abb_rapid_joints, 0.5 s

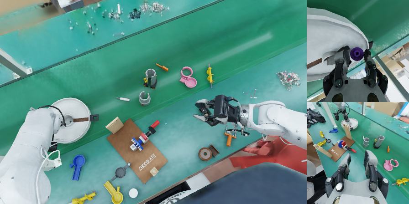R joints 8 20 -31 -131 -34 -23 -5, 322 -227 246, 59 74 -33, 78 -62 0, 40. L joints -9 -79 75 -48 142 -2 28, 601 360 51, 35 28 -89, 39 83 41, 40. Camera 216 4 910, 29 -14 -95, -44 -90 0
T_ROB_R: MoveAbsJ [8.0,20.1,-31.4,-130.9,-33.5,-23.4,-4.6], vmax, fine, tool0;
T_ROB_R: g_MoveTo 39.8;
T_ROB_L: MoveAbsJ [-9.2,-78.8,75.4,-47.7,141.6,-2.1,27.6], vmax, fine, tool0;
T_ROB_L: g_MoveTo 39.9;

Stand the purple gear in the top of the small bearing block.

T_ROB_R: g_MoveTo 40.3;
T_ROB_L: MoveAbsJ [-21.9,-75.6,72.5,-62.1,134.7,-6.7,33.4], vmax, fine, tool0;
T_ROB_L: g_MoveTo 0.0;
